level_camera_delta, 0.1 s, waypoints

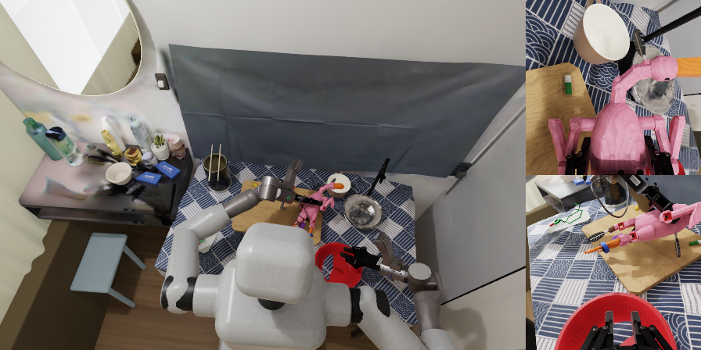R 306 1118 409, -76 43 49, 61 21 77, 21. L 210 1123 619, 75 65 13, 63 -64 -44, 62. Camera 1243, 0 83 56, 100 0 0

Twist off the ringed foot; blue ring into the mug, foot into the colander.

R507473557496523534501 L479482538503457491459
